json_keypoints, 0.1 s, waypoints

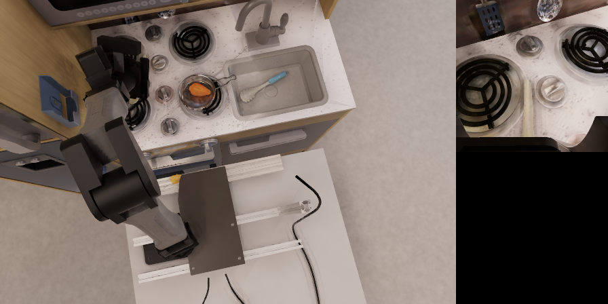R 436 46 87, 65 -27 -71, -38 -92 0, 50. Camera 24 -116 901, 21 -4 -98, -20 -98 0
{"arm": {"points": [357.8, 78.9, 172.3, 449.1, 78.3, 87.0, 422.4, 14.1, 87.3]}}

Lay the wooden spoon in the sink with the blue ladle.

{"arm": {"points": [359.8, 79.5, 173.2, 451.5, 79.1, 88.1, 423.8, 13.9, 88.1]}}
